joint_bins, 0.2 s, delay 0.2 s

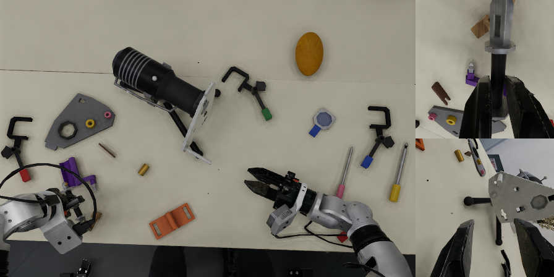R joints -32 -56 53 23 -25 -57 -17, 258 -74 78, 38 92 -10, 43 -8 90, 34. L joints 1 86 3 5 32 -61 -50, 197 294 62, 17 -12 -98, -50 85 -19, 12. Camera 144 13 840, 25 1 -97, 3 -100 0

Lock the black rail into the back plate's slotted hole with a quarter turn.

128 123 129 104 152 149 138 109 129 122 129 118 118 144 127 0
